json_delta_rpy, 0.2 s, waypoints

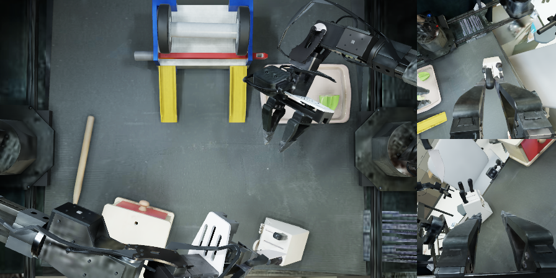R 9 -138 190, -87 35 -34, 49 59 -64, 27. L -176 -71 316, -17 -74 -65, -94 32 -12, 11. Camera -1 1 854, 3 -1 -100, 1 -100 1

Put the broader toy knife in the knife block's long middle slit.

{"right": {"position": {"x": -0.3, "y": 0.1, "z": 0.0}, "rotation": {"roll": -0.2, "pitch": 0.0, "yaw": 0.3}, "grip": 0.45}, "left": {"position": {"x": -3.9, "y": -3.6, "z": -36.3}, "rotation": {"roll": 2.4, "pitch": 0.9, "yaw": 0.6}, "grip": 0.00}}
